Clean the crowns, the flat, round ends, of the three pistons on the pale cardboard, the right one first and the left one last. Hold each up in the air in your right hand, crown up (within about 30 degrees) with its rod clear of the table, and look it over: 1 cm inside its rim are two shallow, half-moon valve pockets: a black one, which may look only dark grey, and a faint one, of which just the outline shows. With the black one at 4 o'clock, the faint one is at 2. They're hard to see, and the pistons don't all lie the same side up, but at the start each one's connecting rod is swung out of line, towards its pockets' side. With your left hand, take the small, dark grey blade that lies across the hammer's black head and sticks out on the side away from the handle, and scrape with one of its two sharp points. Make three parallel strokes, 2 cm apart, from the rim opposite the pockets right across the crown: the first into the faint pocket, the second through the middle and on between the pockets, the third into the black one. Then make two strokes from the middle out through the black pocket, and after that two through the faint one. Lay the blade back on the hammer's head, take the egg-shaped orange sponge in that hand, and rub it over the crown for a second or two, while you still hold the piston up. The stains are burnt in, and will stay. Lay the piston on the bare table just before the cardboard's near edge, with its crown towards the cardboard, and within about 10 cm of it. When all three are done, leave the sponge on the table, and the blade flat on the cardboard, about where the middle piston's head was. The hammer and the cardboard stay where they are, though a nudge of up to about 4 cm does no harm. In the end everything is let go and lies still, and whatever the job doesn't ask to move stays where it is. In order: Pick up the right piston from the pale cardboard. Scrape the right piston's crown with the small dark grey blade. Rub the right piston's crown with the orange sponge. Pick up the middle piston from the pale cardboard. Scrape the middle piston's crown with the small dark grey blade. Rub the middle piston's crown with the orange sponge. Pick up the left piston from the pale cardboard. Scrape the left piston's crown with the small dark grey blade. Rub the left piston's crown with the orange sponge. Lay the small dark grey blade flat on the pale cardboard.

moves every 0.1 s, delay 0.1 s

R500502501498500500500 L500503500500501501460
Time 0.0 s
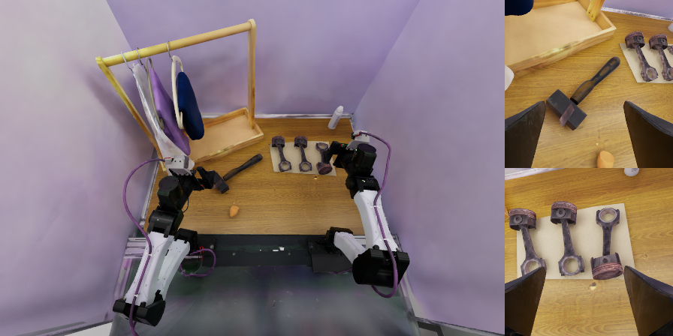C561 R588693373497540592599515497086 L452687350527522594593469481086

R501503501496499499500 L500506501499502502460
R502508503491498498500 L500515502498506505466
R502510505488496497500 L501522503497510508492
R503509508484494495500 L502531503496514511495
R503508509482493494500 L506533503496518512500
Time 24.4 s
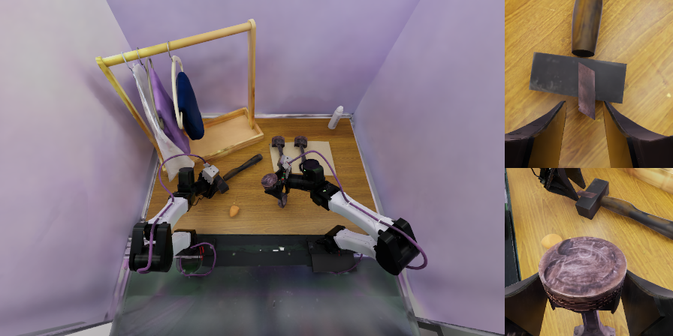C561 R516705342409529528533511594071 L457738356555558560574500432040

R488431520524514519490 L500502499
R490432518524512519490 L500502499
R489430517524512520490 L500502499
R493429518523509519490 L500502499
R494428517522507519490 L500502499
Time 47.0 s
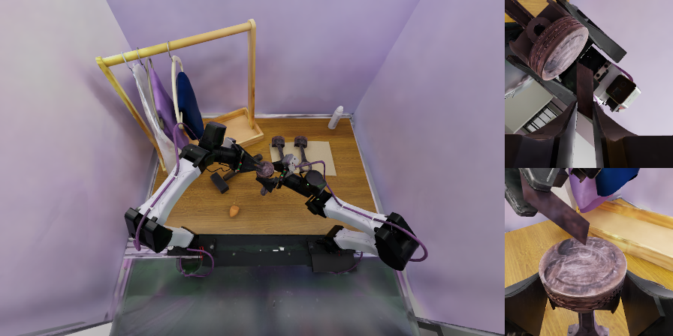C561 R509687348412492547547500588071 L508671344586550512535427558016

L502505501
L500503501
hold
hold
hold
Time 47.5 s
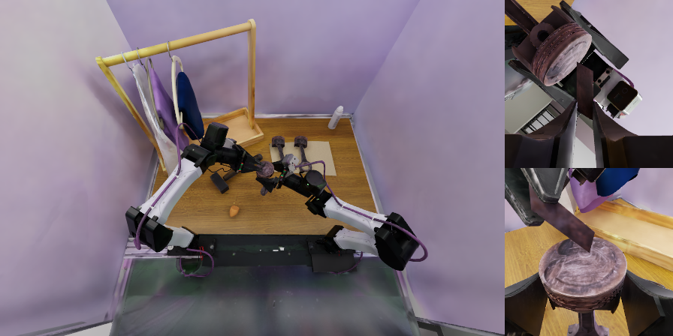C561 R509687348412492547547500588071 L509672345584552513535428560016

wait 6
L500508496500501499490
L501516494501502498490
L496516492501502498490
R500496500 L490510491501502498490
R500493500502499502490 L485506489
R500492500502500502490 L480506487
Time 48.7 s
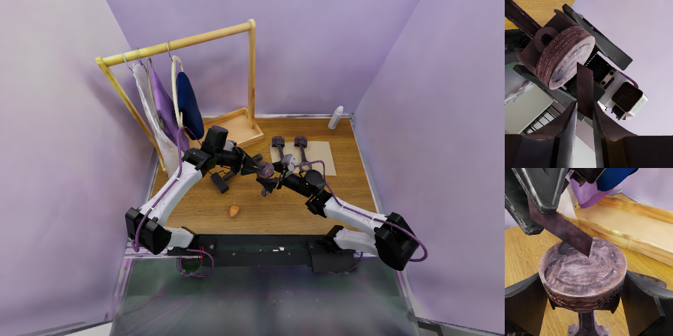C561 R509689348412494547547501588071 L509675344585550514534426558016

R500492500502500502490 L477506486
R499492500502500502490 L475506486
R500492502502501502490 L480500488
R500492502502501502490 L486493490
R500492501502501502490 L492486493
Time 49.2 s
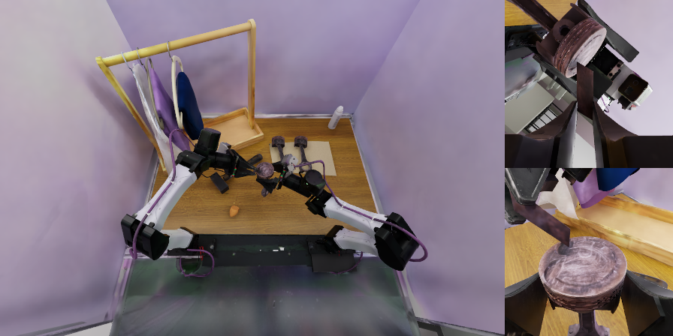C561 R509689347412494546546501589071 L503675342585550513535427558016

R500492502502501502490 L495479495
R500492501502500502490 L504481500
R500495500 L513488505
R500498499 L520497507
R500499498 L524500509
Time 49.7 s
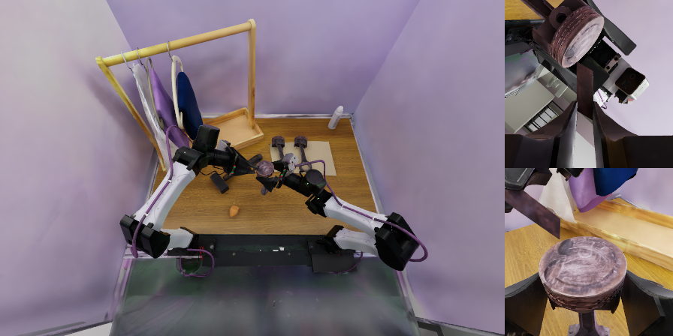C561 R509687348412492547547500588071 L504672341585551511536428559016

R499499498 L518506509503499498490
R500499498 L511512508504498498490
R499499498 L499513505503498498490
R499498498 L491512501502498499490
R498495497502499502490 L485509498
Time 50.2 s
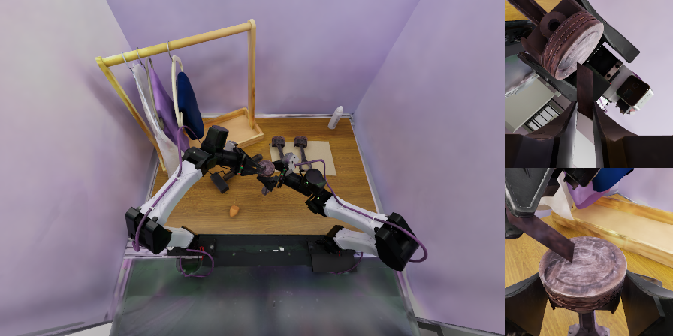C561 R510689349413494548549501587071 L509674342586550510536427558016

R498493497503499503490 L481508495
R499493498503500503490 L477508494
R499493499503500503490 L475508492
R500494499502500503490 L480502492
R500494500502500502490 L485496493
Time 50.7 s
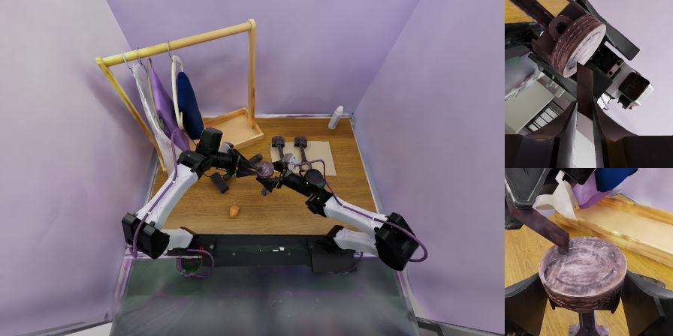C561 R509688348412494547547501588071 L504675342587549512534426558016

R500495500502500502490 L490489495
R501495501502501502490 L493482496
R501495501 L502484502
R501497501 L510491507
L517499510
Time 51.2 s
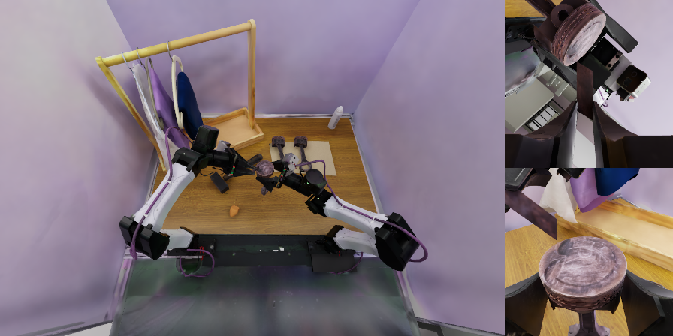C561 R509687348412492547547500588071 L503671341586550511535427558016

L521502512
L517506510
L511513508504498499490
L505513500504497499490
L501512493502498500490
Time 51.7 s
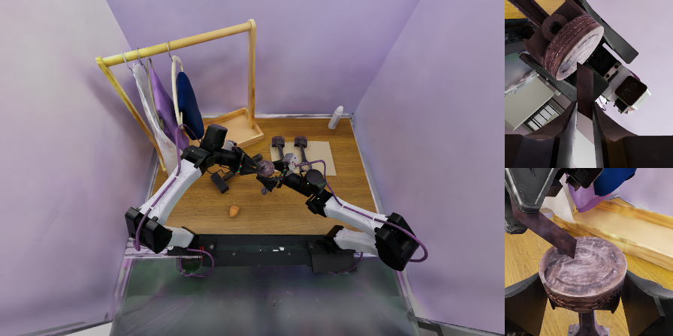C561 R509688349413493548548500587071 L508674343586550509536428559016

R498495498502498502490 L500507487
R498491498503498503490 L499504482
R499491499503499503490 L499503478
R499492500503500503490 L498504477
R500492501503501503490 L497499483
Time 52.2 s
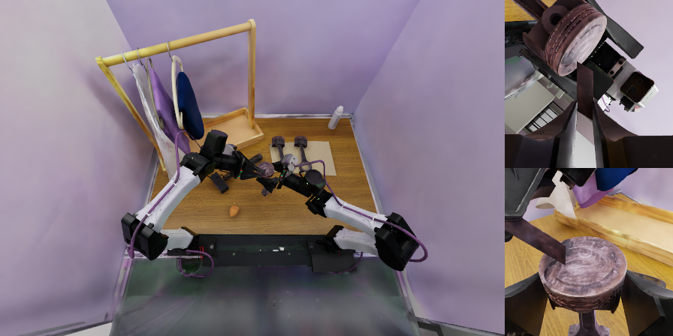C561 R509689348412494547547501588071 L509675338586549512535426557016

R500492502502501502490 L496494490
R500493502502501502490 L496488497
R501494502 L496482500
R501494502 L497485510
R501495502 L499492519
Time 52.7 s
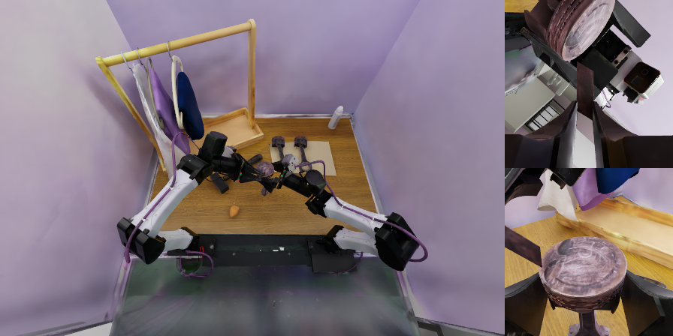C561 R509688348412493546547500589071 L508671335586550511536427558016

R500496501 L499502525
R500495501 L498505528
R500496501 L498509519
R500496501 L499513508503501497490
R500496500 L498510496504501497490
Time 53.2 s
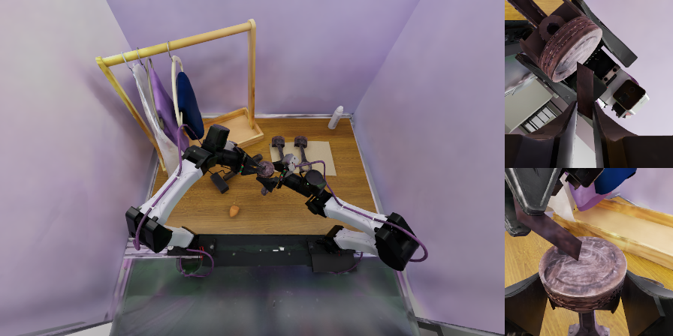C561 R509688348412493548548500588071 L509674343585552510536429561016

R499496500 L497509490503501498490
R499493499503499502490 L497505484
R499491500503499503490 L496504481
R500491501503500503490 L496503478
R500491501503500503490 L497503476
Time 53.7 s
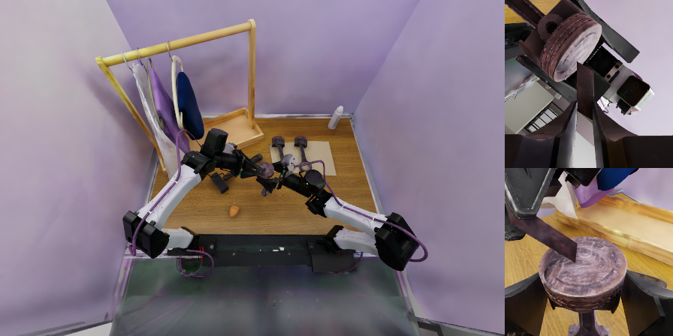C561 R509689348412494546546501589071 L509675340586549512534426558016

R500492502503501503490 L497499483
R501493502502501502490 L496494490
R501494502 L496488497
R501495502 L495482500
R501495502 L496483501
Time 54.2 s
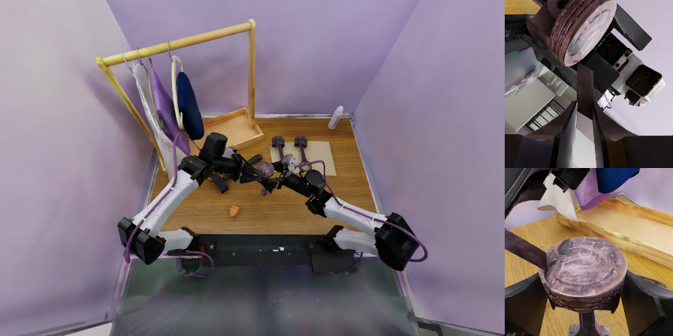C561 R509688348412493546546500589071 L509673335586550511535427558016

R500495501 L497489502
R500495501 L498497501
R500496501 L498499501
R500495500 L498498503
R500495500 L498497503
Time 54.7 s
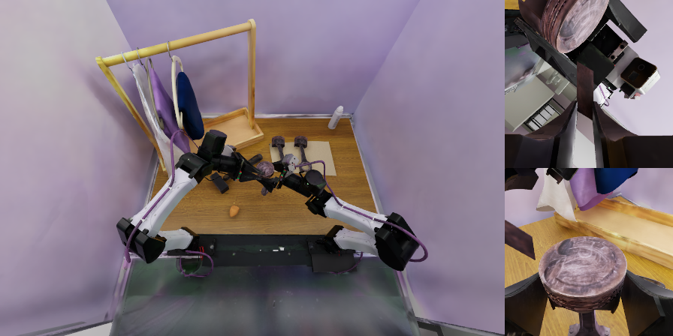C561 R509688348412493547547500588071 L508670335586550510536427559016

R500496500 L499497503
R500496500 L499497502
R500496500 L499497502
R500496500 L499498502
R500496500
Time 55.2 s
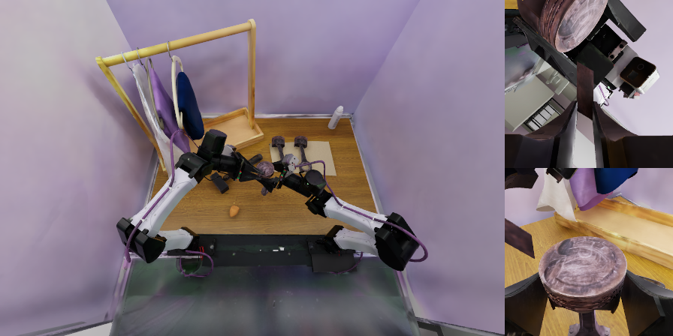C561 R509688348412493547547500588071 L508670335586550510536427559016

R500496500
R500496500
R500496500
R499496500
R499496500
R499496500 L496498496
R500496500 L492496492
R500496500 L481495488502501501490
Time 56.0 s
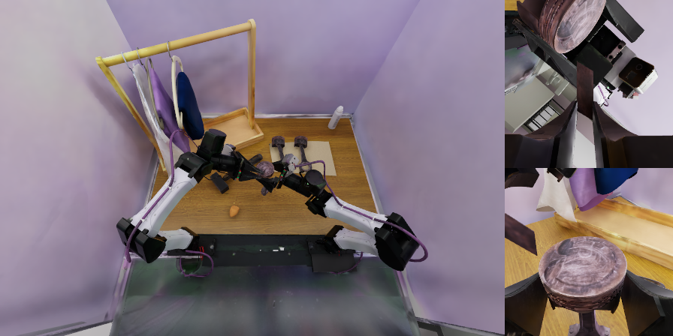C561 R509688348412493547547500588071 L508670335586551511536427559016

R500497500 L471493483505502502490
R500497500 L462496486510506504490
R500498500 L459500488514510505490
R500498500 L459509496518514507490
L461518500519516509490
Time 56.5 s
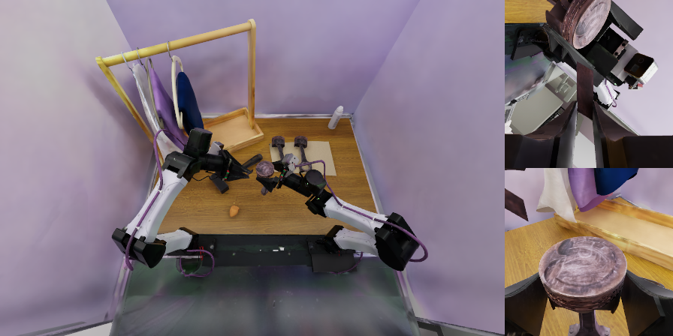C561 R509687348412492547547500588071 L496669336583554516539424551016

L475517497514515507490
R500498500 L476518499514516508490
L474517501516516508490
L478511501514513505490
R500498500 L475514504515513506490
